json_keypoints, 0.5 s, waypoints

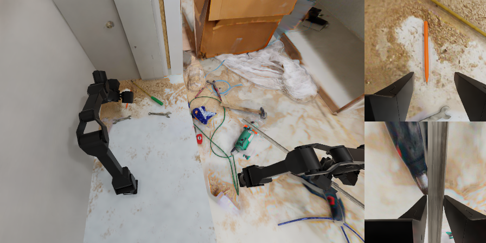R 9 -585 168, 1 3 -100, -68 74 1, 16. L 467 344 192, 48 -10 -87, -16 -99 2, 46. Camera -97 18 951, 46 -1 -89, -6 -100 -2
{"right": {"points": [8.1, -587.6, 287.9, 21.3, -597.7, 167.7, -2.7, -571.4, 168.2]}, "left": {"points": [408.8, 355.7, 296.5, 461.6, 311.0, 193.0, 472.2, 376.2, 191.4]}}

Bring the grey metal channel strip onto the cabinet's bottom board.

{"right": {"points": [192.8, -480.4, 295.0, 201.3, -480.3, 174.8, 182.2, -474.6, 175.2]}, "left": {"points": [408.9, 355.7, 296.5, 461.6, 310.7, 192.9, 472.2, 376.5, 191.2]}}
